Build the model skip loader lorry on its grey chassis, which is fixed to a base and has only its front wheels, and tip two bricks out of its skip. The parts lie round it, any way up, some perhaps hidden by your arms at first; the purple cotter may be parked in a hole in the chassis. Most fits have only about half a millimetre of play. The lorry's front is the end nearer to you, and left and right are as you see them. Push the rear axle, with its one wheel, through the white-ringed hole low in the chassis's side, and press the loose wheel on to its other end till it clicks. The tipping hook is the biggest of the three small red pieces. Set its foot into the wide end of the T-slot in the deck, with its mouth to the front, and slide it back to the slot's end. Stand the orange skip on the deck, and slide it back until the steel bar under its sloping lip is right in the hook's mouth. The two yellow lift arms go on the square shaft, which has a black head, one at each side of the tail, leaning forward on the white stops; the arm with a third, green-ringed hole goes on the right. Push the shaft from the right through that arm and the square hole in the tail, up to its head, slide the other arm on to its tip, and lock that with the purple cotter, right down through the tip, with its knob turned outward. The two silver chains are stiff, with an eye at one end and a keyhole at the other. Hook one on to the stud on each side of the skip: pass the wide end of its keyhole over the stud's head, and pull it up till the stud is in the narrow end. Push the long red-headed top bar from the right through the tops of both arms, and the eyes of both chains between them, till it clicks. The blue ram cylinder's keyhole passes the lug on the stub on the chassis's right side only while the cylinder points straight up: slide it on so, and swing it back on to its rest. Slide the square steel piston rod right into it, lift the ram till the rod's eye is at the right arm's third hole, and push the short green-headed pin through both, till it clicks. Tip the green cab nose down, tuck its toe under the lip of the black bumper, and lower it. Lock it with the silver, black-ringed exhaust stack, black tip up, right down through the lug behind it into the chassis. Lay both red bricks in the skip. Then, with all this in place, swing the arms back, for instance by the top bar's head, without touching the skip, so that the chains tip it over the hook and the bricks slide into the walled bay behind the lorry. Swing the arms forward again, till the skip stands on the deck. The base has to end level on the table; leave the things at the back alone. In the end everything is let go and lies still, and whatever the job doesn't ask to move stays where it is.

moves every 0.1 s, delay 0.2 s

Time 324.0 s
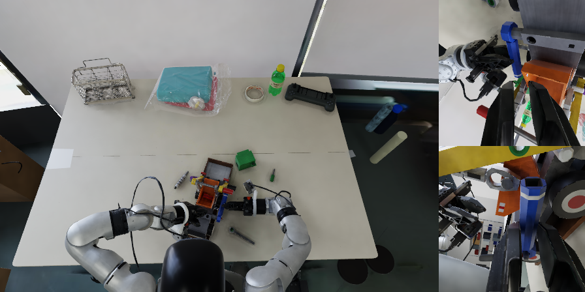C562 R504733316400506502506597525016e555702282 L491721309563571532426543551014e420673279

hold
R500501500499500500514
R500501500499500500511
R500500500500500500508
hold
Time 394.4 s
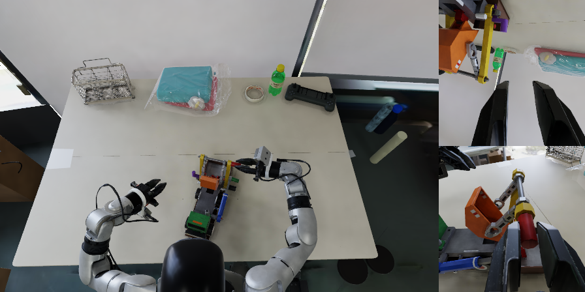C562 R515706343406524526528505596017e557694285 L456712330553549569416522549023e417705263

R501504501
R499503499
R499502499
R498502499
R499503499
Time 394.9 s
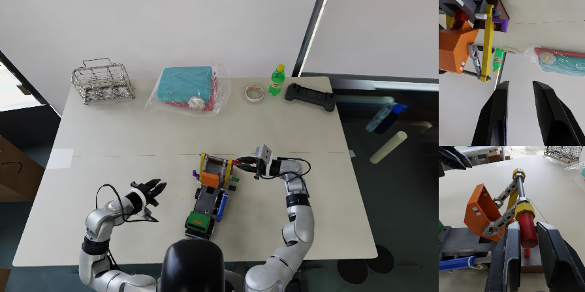C562 R516707345406524526528505596017e556693286 L456712330553549569416522549023e417705263

R499502499
R499502499
R499502499
hold
hold
hold
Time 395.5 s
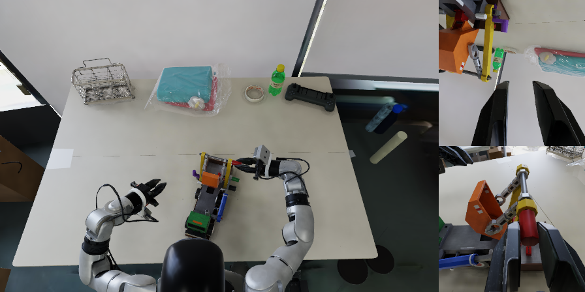C562 R515708344407526525527506596017e556693286 L456712330553549569416522549023e417705263

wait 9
R499498495
R498497491
R495496487
R492495486
R493496486
R493496486
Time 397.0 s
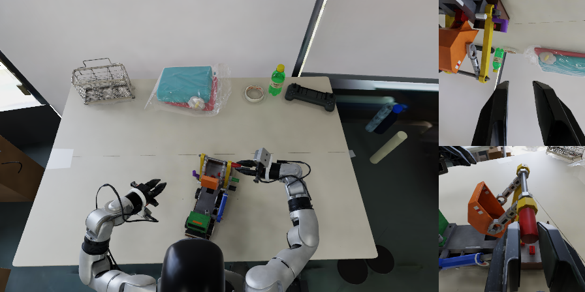C562 R515707341407526526528505596017e559694283 L456712330553549569416522549023e417705263

R493496487
R494497487
R494497487
R495498487
R495499487
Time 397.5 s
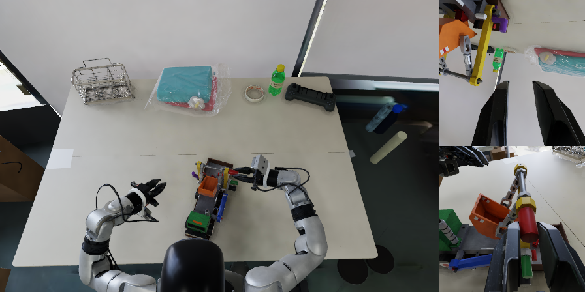C562 R513707334407526525527506596017e563693278 L456712330553549569416522549023e417705263

R495499488
R495500488
R496500488
R496500489
R496501490
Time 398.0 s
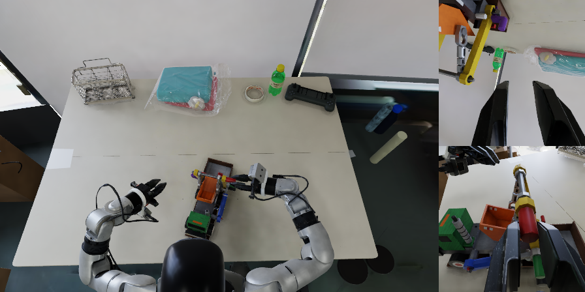C562 R511707328406526524527506596017e566693273 L456712330553549569416522549023e417705263

R498500494
R498500495
R499500495
R499500495
R499500496
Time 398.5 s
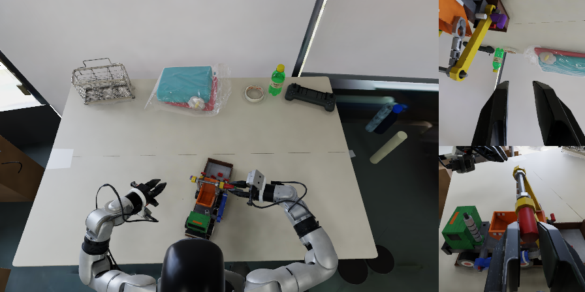C562 R509709323406526524527507596017e568693270 L456712330553549569416522549023e417705263

R499500496
R499501495
R499502495
R499501497
hold
